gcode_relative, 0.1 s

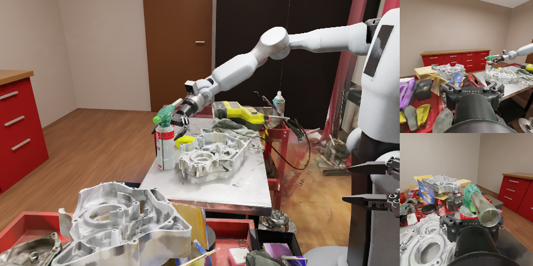R 748 19 128, 40 84 -37, 90 -43 0, 101. L 298 465 263, 89 -37 -27, -38 -93 2, 102. Camera 492 908 531, 12 -91 -39, -99 -13 0

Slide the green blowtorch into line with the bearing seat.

T1 G91 G1 X0.0 Y0.0 Z-0.8 A0.0 B0.0 C0.0 S60.6
